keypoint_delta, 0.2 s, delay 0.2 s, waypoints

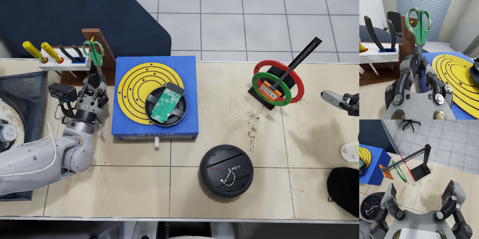R 388 457 212, -21 58 79, 97 0 25, 121. L -245 602 306, 26 -6 96, 95 -18 -27, 9. Camera 753, 0 96 28, 100 0 0

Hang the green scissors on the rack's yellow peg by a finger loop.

L500509520490503502507500498
